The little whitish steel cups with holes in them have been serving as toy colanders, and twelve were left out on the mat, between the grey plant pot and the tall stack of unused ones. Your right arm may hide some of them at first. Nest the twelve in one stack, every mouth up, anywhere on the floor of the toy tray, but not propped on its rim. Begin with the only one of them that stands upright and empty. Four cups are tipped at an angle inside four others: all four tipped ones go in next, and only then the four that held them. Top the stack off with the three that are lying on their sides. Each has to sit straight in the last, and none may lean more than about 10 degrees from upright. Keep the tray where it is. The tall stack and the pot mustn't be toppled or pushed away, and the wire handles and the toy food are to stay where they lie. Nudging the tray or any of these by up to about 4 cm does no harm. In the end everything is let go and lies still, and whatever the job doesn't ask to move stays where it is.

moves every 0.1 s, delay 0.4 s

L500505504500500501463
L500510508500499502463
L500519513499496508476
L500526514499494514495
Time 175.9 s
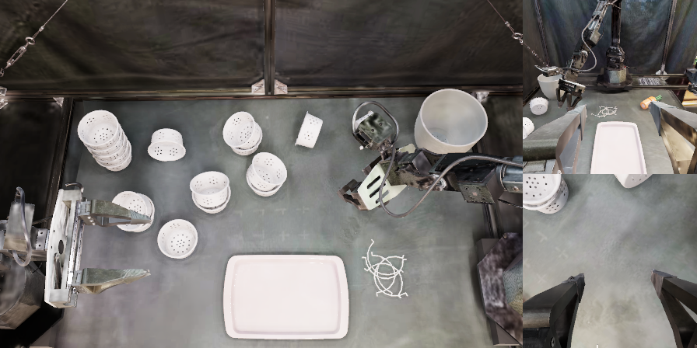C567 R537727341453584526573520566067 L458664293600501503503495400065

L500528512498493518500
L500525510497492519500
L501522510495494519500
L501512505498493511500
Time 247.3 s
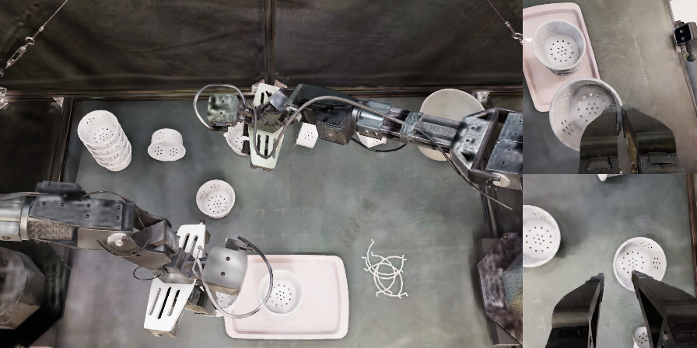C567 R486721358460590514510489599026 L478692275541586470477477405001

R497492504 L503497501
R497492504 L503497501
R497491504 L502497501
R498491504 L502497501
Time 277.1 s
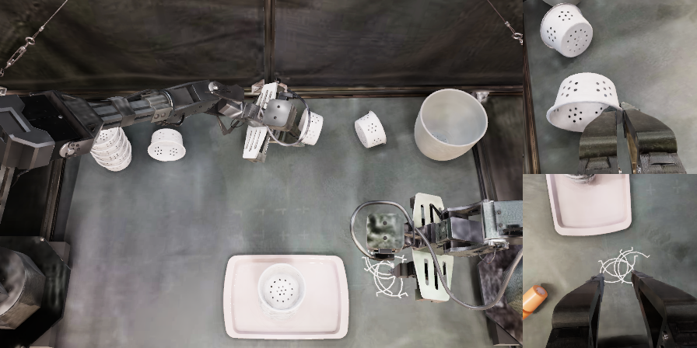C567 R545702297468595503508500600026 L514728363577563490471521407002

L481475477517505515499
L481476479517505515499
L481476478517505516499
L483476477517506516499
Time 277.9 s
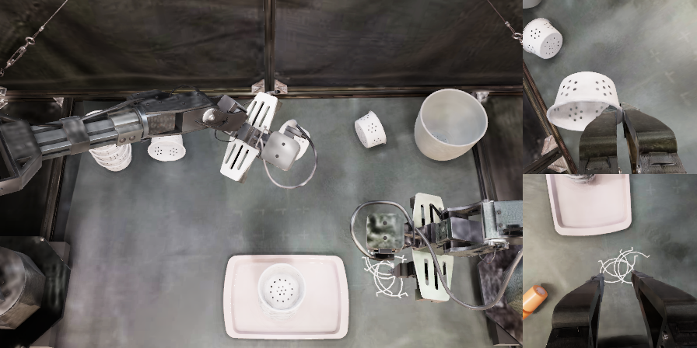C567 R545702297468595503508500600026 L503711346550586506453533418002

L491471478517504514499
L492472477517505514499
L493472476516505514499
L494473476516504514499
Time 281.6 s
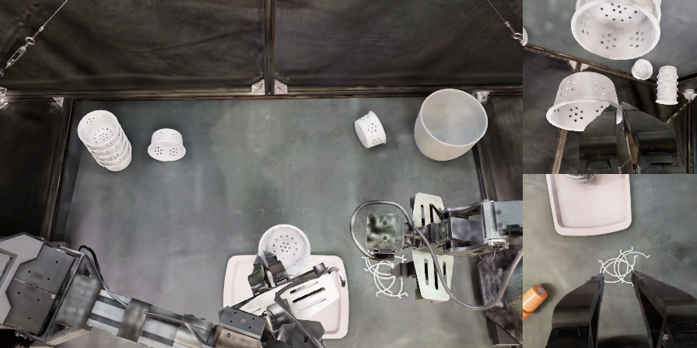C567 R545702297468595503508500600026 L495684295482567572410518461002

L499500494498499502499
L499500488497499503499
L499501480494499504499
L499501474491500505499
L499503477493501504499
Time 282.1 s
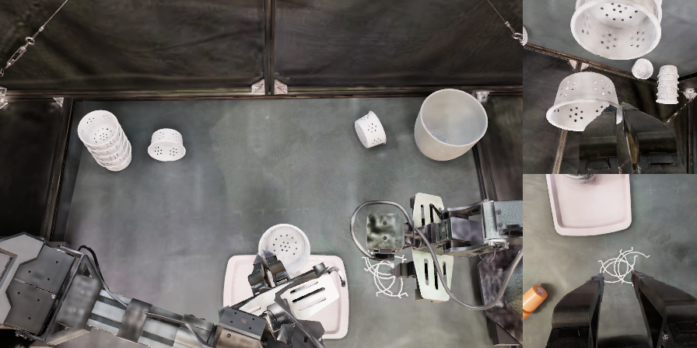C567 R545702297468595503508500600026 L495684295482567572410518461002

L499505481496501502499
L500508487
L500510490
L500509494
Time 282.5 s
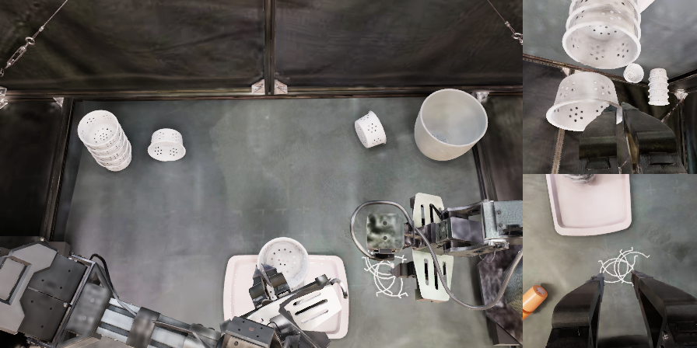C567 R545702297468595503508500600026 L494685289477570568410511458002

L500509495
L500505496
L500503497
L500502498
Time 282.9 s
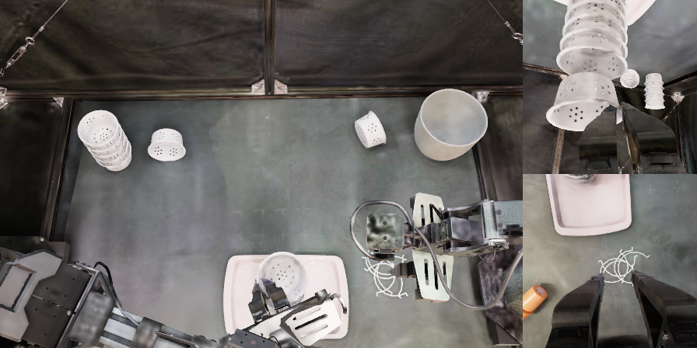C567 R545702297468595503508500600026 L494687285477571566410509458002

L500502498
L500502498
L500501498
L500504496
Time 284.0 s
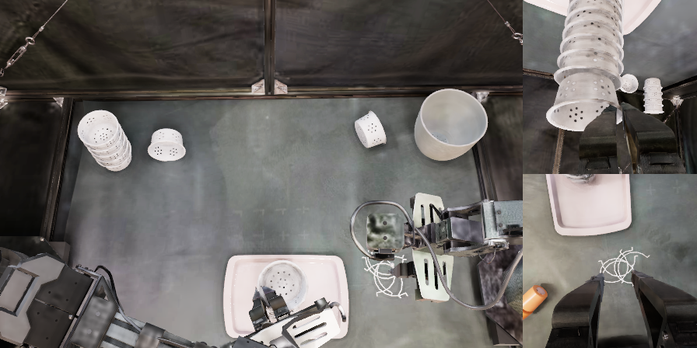C567 R545702297468595503508500600026 L494691283477572566409509458002

L500499509482499499499
L500500506482500500499
L500499503488501499527
L500497502494501499527
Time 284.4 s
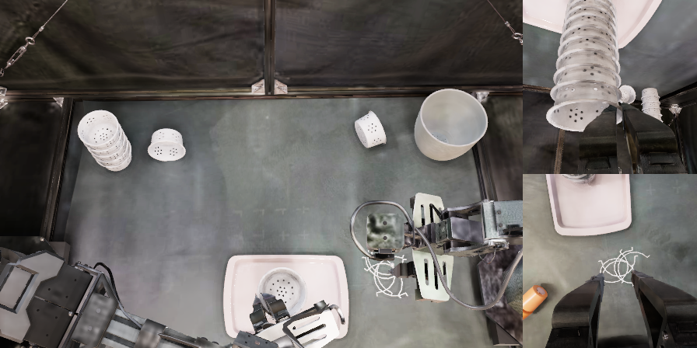C567 R545702297468595503508500600026 L494695281476578558409503458002

L500494502497500499519
L500492501
L500492502
L500491502
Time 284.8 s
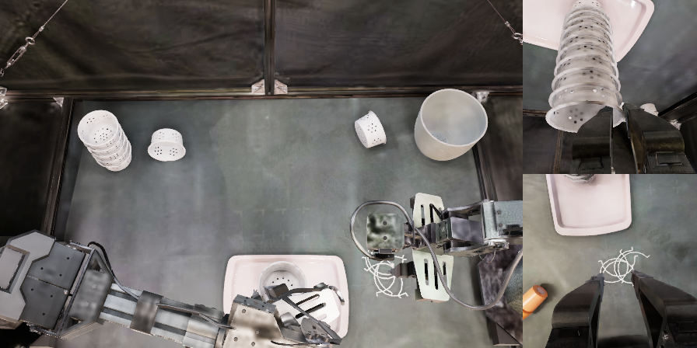C567 R545702297468595503508500600026 L494697283475586544410496457017

L501491502
L503486501
L506480500
L504477500
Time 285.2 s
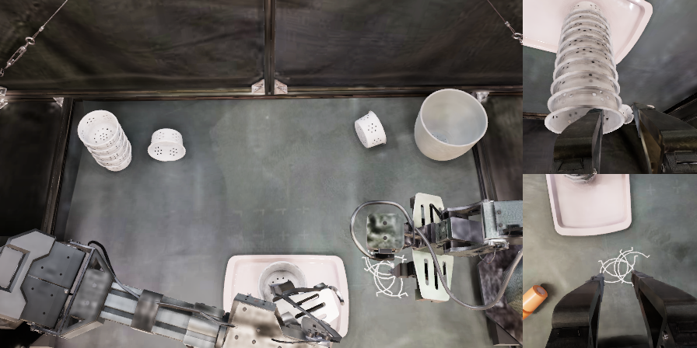C567 R545702297468595503508500600026 L494697283475587543410495458028

L500481500
L491492506
L484499512502501501500
L476505520503501499500
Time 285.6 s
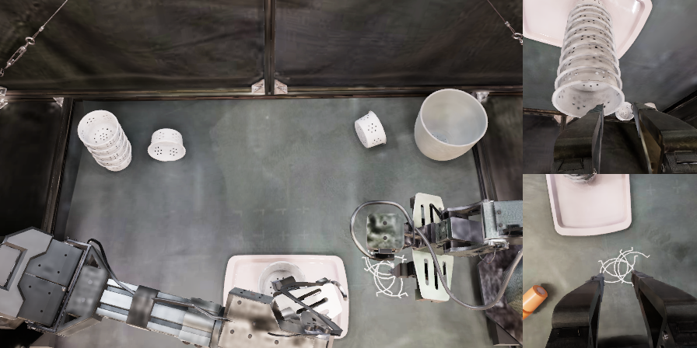C567 R545702297468595503508500600026 L495690283477588542409496458028

L471507525504502498500
L471511527504501498500
L471514528504502499500
L472516529505502499500
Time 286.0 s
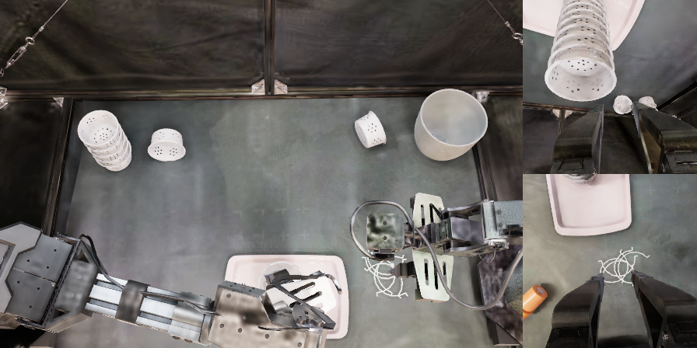C567 R545702297468595503508500600026 L491687285477587543409496459028

L472518530505502498500
L480515521504501499500
L481516522504501499500
L479518525505502499500
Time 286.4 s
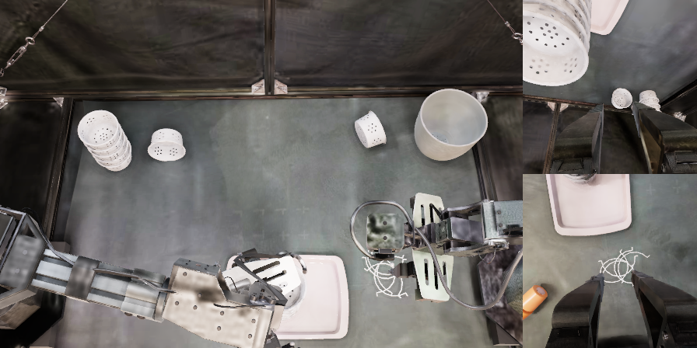C567 R545702297468595503508500600026 L481689294480586547408500461028

L478520529505502499500
L478522532505502499500
L478523533505502499500
L482521528505502500500
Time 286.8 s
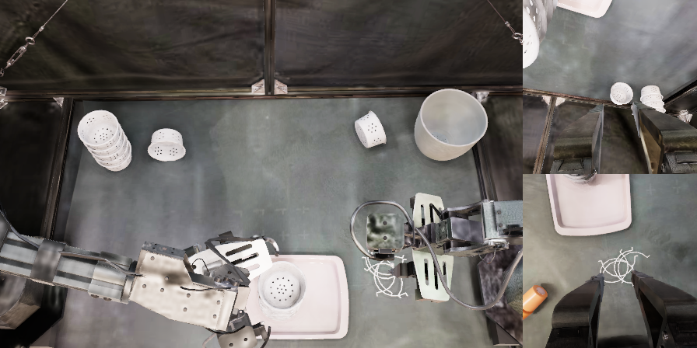C567 R545702297468595503508500600026 L473693302484584551407504464028

L483522528505502500500
L483524530505502500500
L486520525504502500500
L487521526504502500500
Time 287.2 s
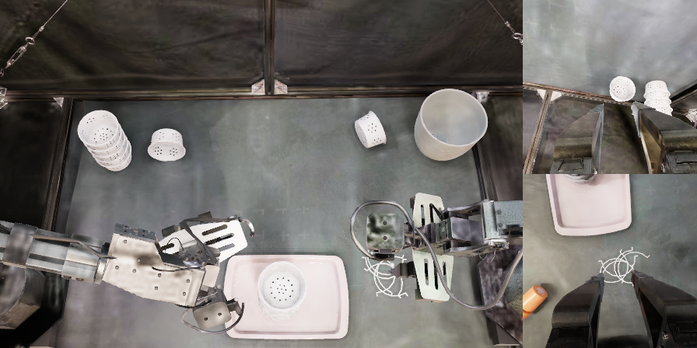C567 R545702297468595503508500600026 L466698313488582556406509467028

L487523529504502500500
L487526532504502500500
L487526533505502500500
L490524530504502500500
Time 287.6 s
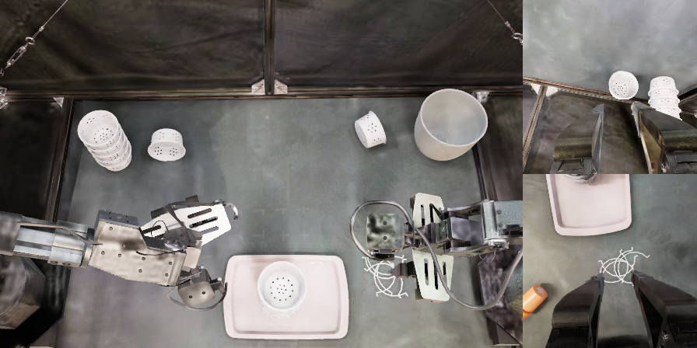C567 R545702297468595503508500600026 L461703322492580560405512470028

L491524528504502501500
L493523526503502501500
L494525524503502502500
L494526522502502503500
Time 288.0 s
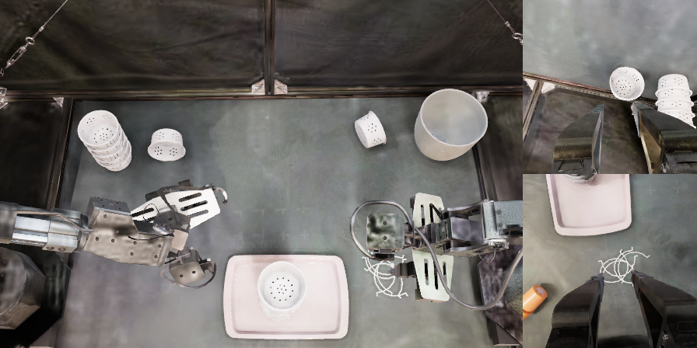C567 R545702297468595503508500600026 L457709332495577564405517473028

L494526521502501504500
L495525520501500504500
L495524517500500504500
L496521511500500503500
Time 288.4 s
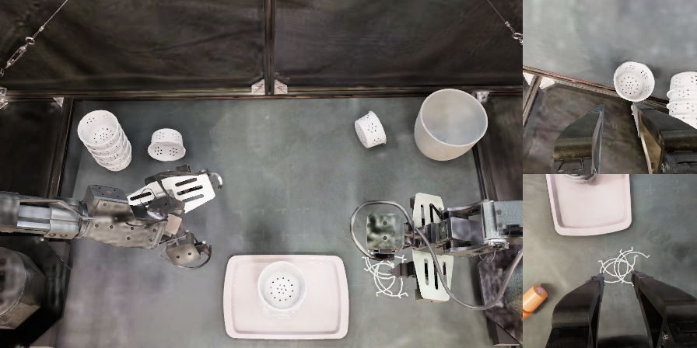C567 R545702297468595503508500600026 L456713341499574567405521476028

L496519508500500503500
L495519507499500504500
L494519507499500504500
L494518506499500504500
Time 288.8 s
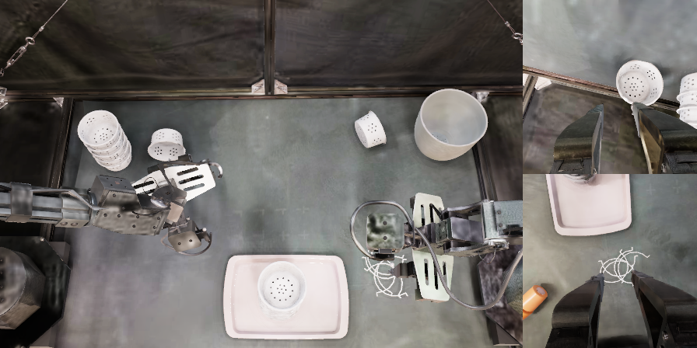C567 R545702297468595503508500600026 L456717348500573569405521477028

L495518505499500504500
L495518505499500504500
L494518506499500504500
L495516504499500504500
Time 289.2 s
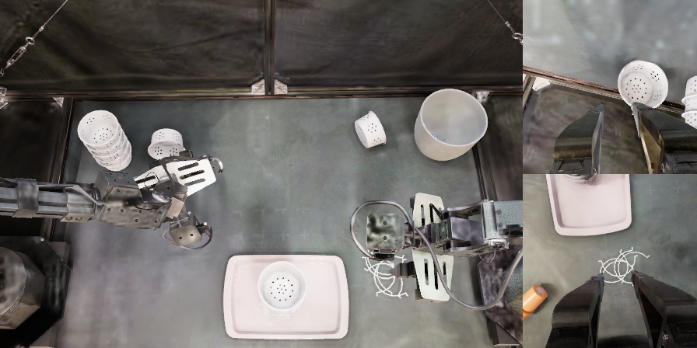C567 R545702297468595503508500600026 L456718351500572569405522478028

L495514501499499503500
L495514499499499503500
L496514499499500503500
L496514499499500504500
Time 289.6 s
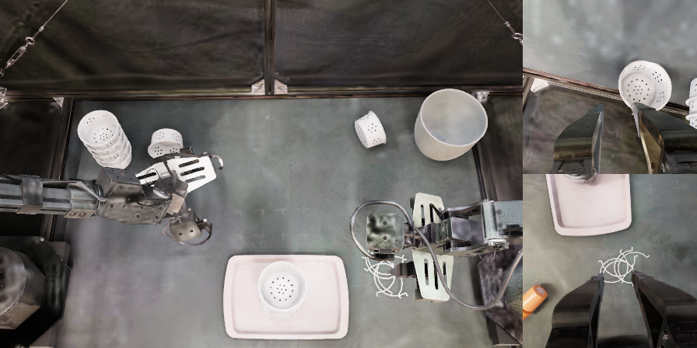C567 R545702297468595503508500600026 L456720353500572569405521478028

L495514498499500504500
L496510499499499503500
L497506499
L499503499
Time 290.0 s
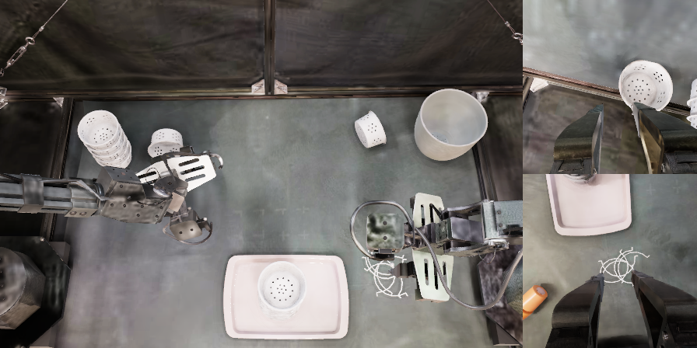C567 R545702297468595503508500600026 L456720354500572569405521478028

hold
hold
hold
hold
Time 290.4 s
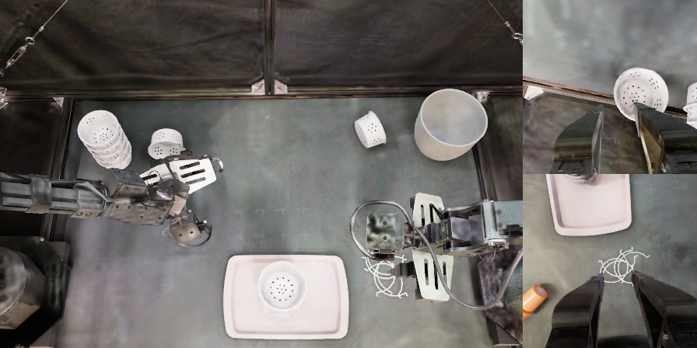C567 R545702297468595503508500600026 L455723353498573568404519478028

L500506507
L500512513499501500500
L500515521
L500515525
L501511523
L502508518
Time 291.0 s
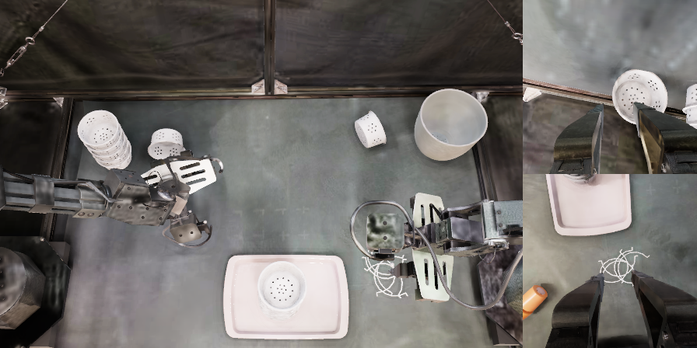C567 R545702297468595503508500600026 L455725354498573568404518477028

L504503511
L504500506
L504498503500501499494
L503498502500501499494
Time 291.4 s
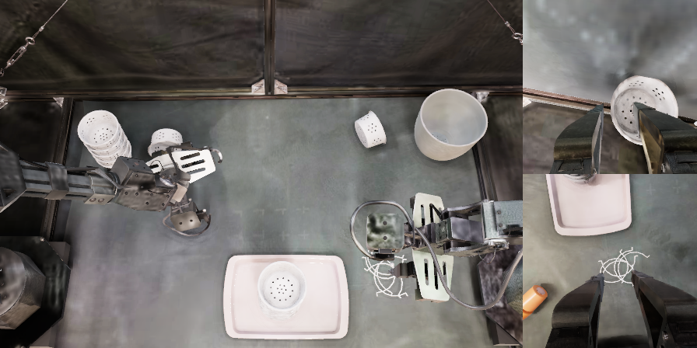C567 R545702297468595503508500600026 L453730361497574567404517477028

L502498502500500499474
L503497501500500499477
L502498501500500499490
hold
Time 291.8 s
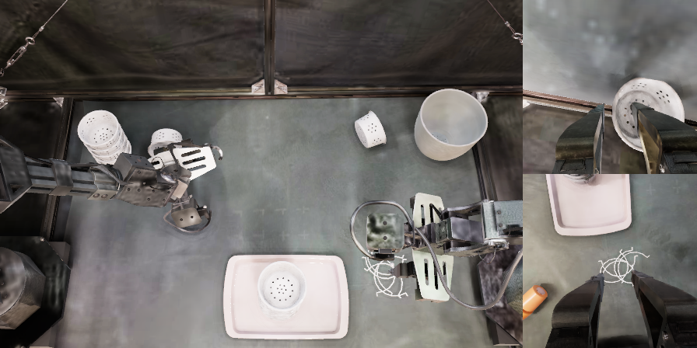C567 R545702297468595503508500600026 L454731363498574567404517478025

hold
hold
L501491502
L503483504
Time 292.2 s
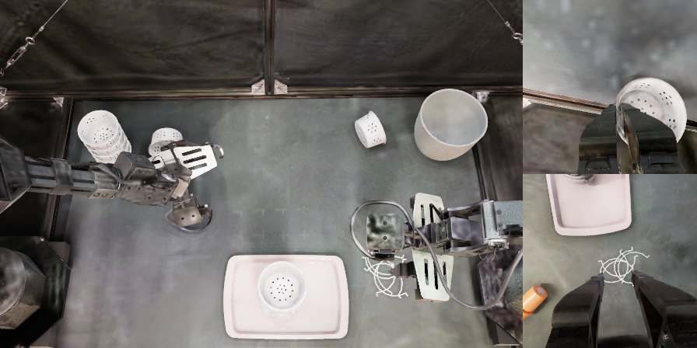C567 R545702297468595503508500600026 L454731363498574567404518478002

L505475500
L505470496
L509467483495496496499
L514465472490495495499
L517468466485493492499
L516473466483491491499
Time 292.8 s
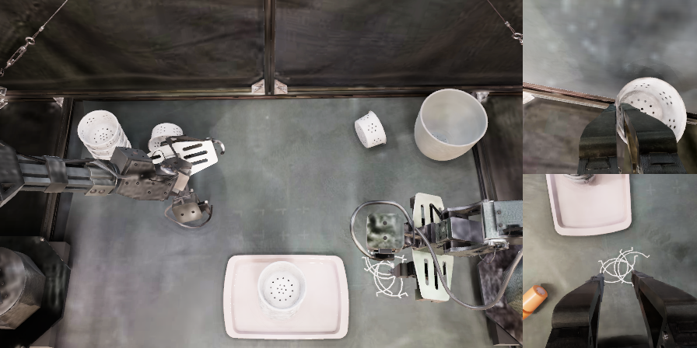C567 R545702297468595503508500600026 L455727364497574567404517478002

L514476468481489491499
L515477468481490491499
L516477467481490490499
L516478468481490490499
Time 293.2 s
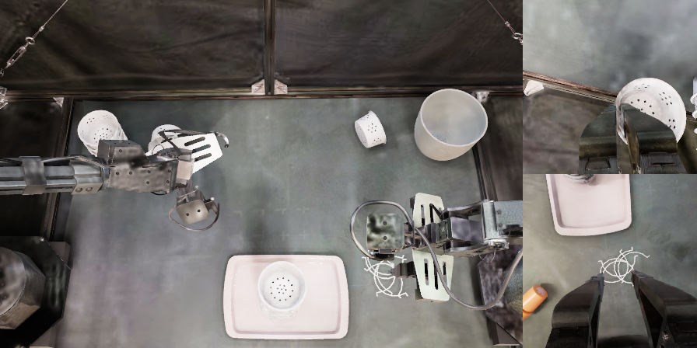C567 R545702297468595503508500600026 L458717356497582557407518469003

L515478468481490490499
L515477468481490491499
L515477469481490491499
L515477470480490491499
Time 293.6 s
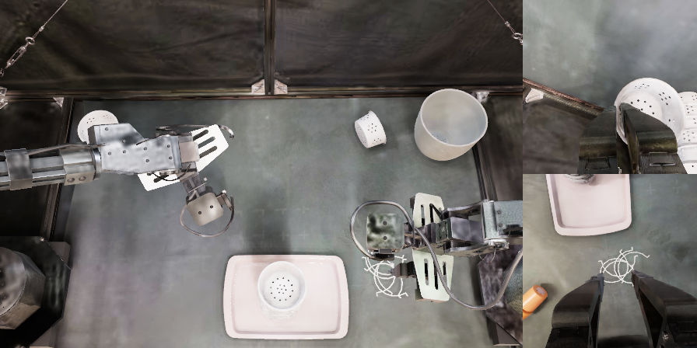C567 R545702297468595503508500600026 L462710346499593537413517453003

L515477469480490490499
L515477470481489490499
L515477469481489490499
L515477468480489491499
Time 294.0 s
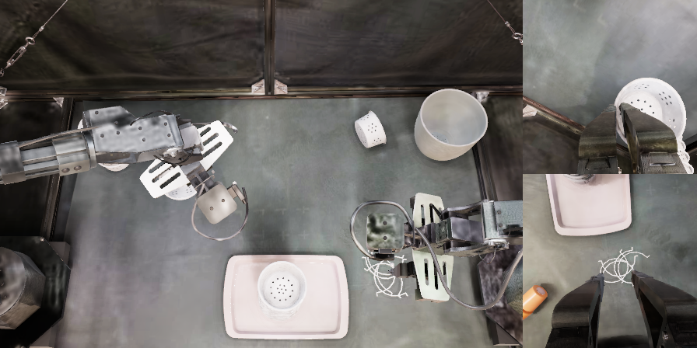C567 R545702297468595503508500600026 L467704335504599515421513440003

L515476468480490490499
L516476468480490490499
L516476469481489490499
L517476468481489490499
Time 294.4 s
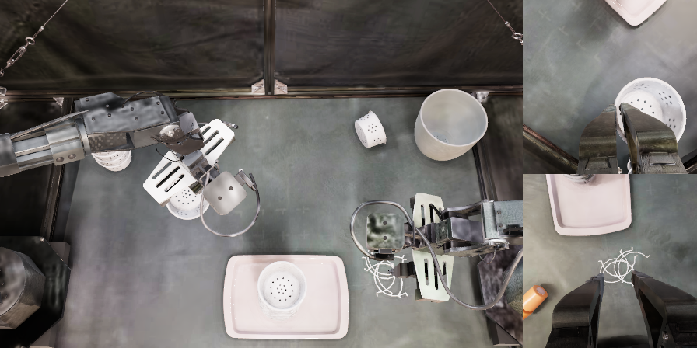C567 R545702297468595503508500600026 L471698325513599494430504428003

L516476468480489490499
L515477469480490491499
L513480471481490492499
L513482471482490492499
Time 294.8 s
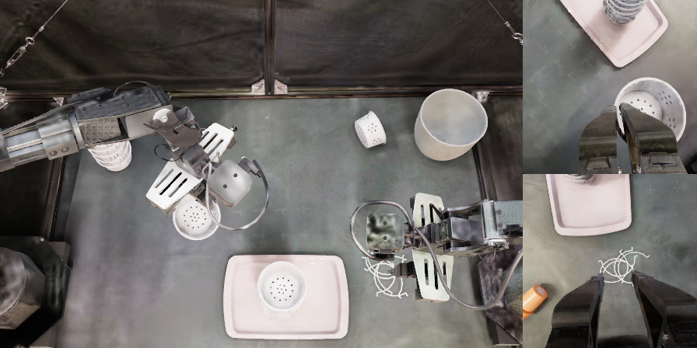C567 R545702297468595503508500600026 L476692315524594474440493421003

L512482472483491492499
L512483473484492493499
L511485475486493494499
L510486475487494494499
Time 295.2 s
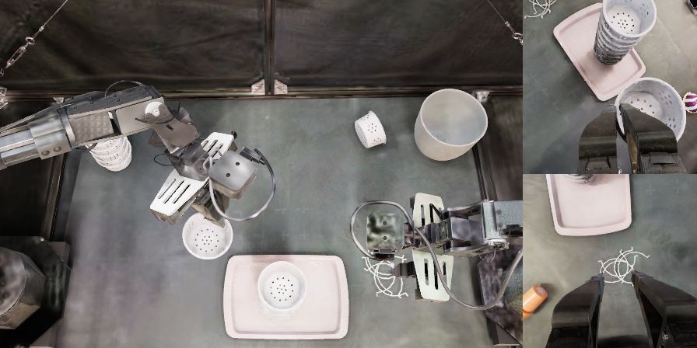C567 R545702297468595503508500600026 L481686306536584459448481417003

L510486475489495495499
L509486475491496496499
L509488475493497496499
L508490477494498497499
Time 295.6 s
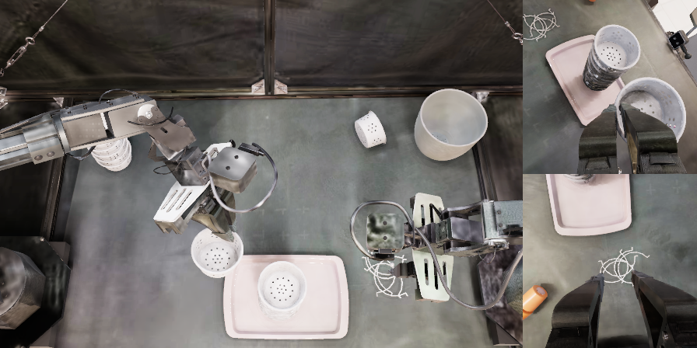C567 R545702297468595503508500600026 L485682299546573450455471416003

L506492482496499498499
L506497486497500498499
L505500490
L505503490
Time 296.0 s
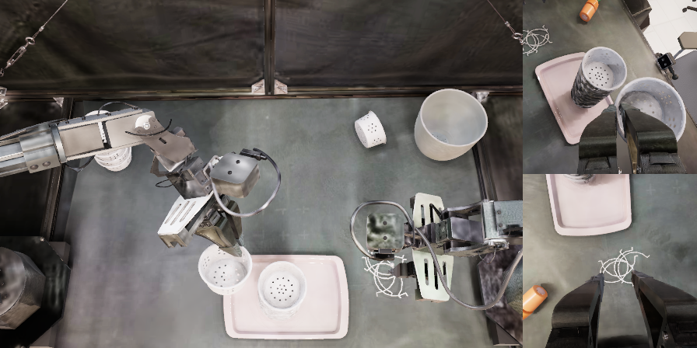C567 R545702297468595503508500600026 L488679293552567446458465416003

L504505494
L503508496
L502509498
L502507498
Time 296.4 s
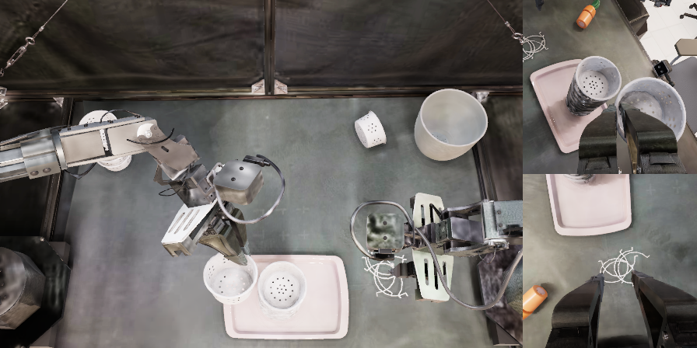C567 R545702297468595503508500600026 L490678290553565446458464416003

L501505498
L501503497
L501503497
L501503497
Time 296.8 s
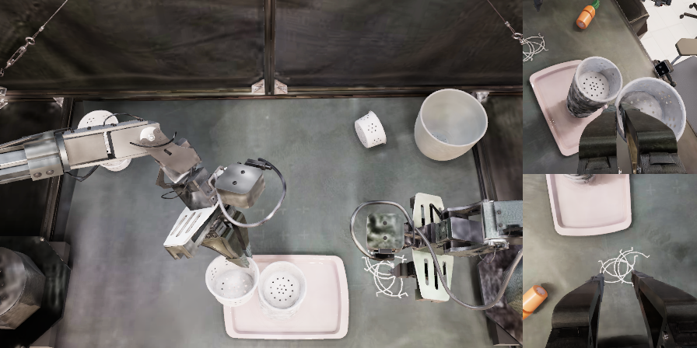C567 R545702297468595503508500600026 L490680290553565445457465417003

L502502497
L501502498
hold
hold
hold
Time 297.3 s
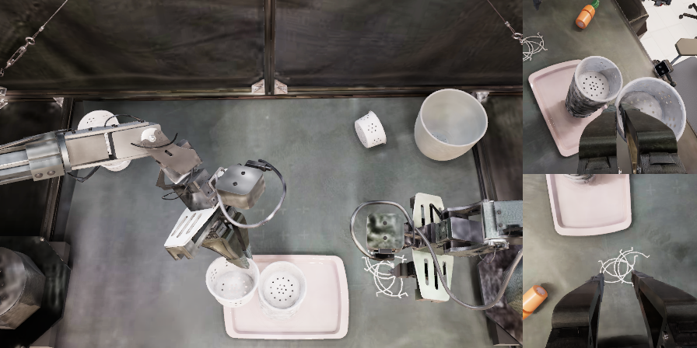C567 R545702297468595503508500600026 L490680290553564445457464417003

hold
hold
L507499499
L515499498
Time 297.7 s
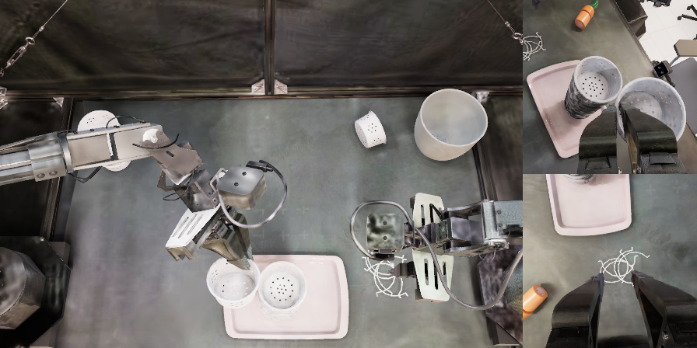C567 R545702297468595503508500600026 L491681289553564444457463417003

L524497497500500501499
L530496495
L532496495
L532496496501500500499
L526498499
L520500500
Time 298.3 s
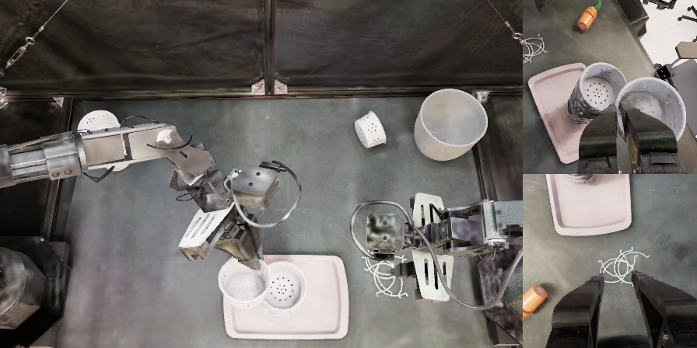C567 R545702297468595503508500600026 L496682289552564444459462417003

L512503502
L507504504
L504503503
L502502504
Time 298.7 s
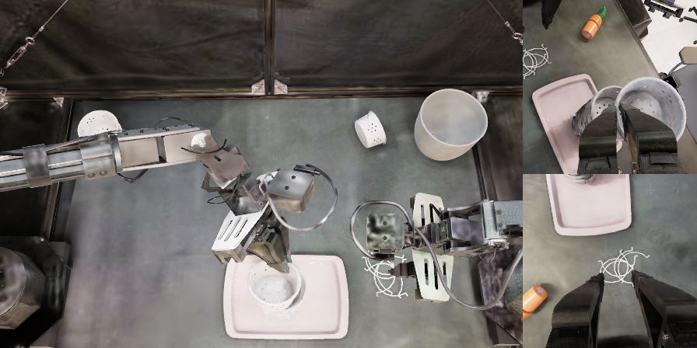C567 R545702297468595503508500600026 L505683289552565444459461417003

L501500503
L500498502
L500498501
L500498502
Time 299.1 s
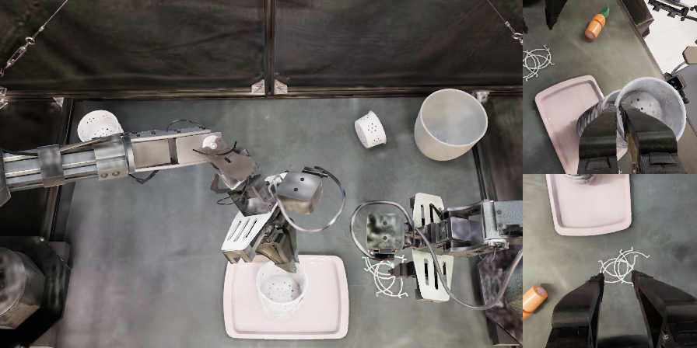C567 R545702297468595503508500600026 L507686289551565444459462417003

L500498502
L500498502
L500500502
L500503504
L500505505501500500499
L500506505502500500499
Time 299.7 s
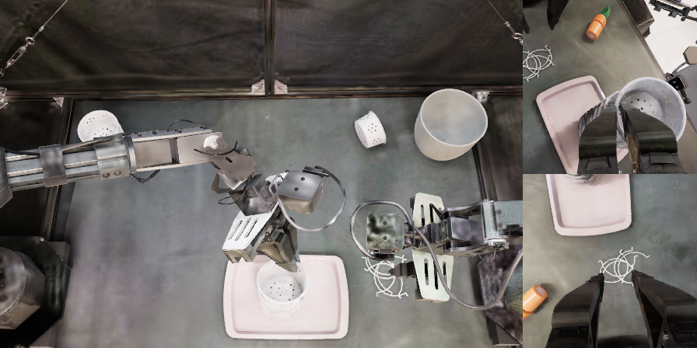C567 R545702297468595503508500600026 L507686290552565444459462417003

L499506504507500500499
L499505502510500500499
L500503498514500499499
L499499493516501498499
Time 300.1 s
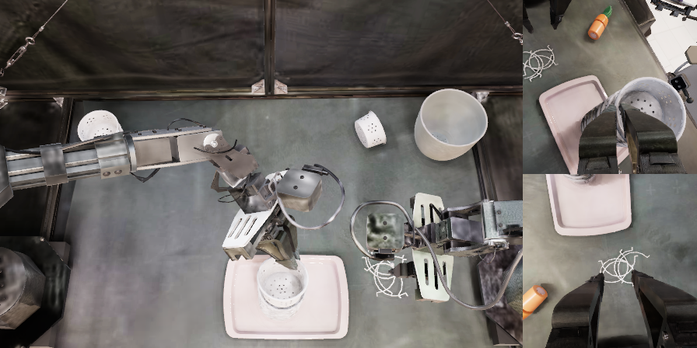C567 R545702297468595503508500600026 L507687291552565445458463417003

L499497492517501498499
L499498493517501498499
L498499495511501499527
L498498497506501499527
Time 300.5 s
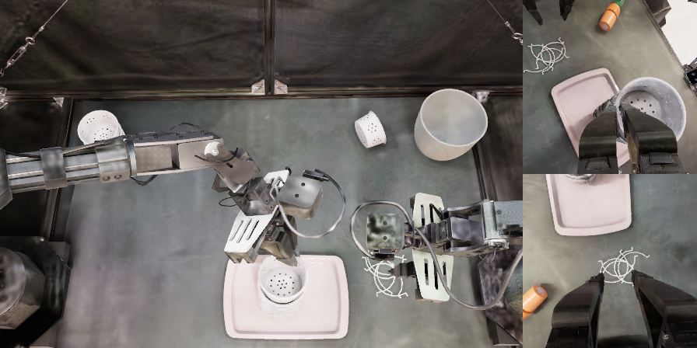C567 R545702297468595503508500600026 L508690293552572453459473413003

L498497498502500500519
L500495498
L500494497
L500494497
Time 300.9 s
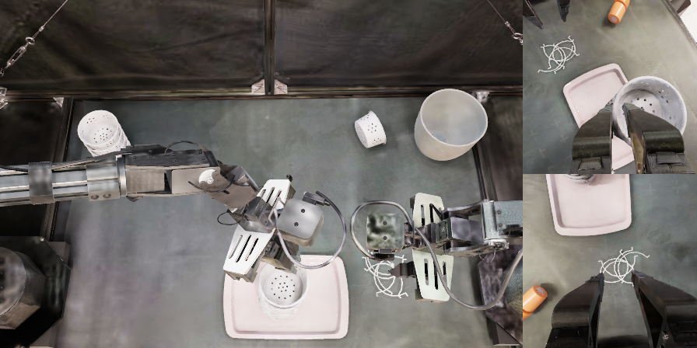C567 R545702297468595503508500600026 L508691291552578465458487410017

L500494497
L501485500
L502476501
L498469502
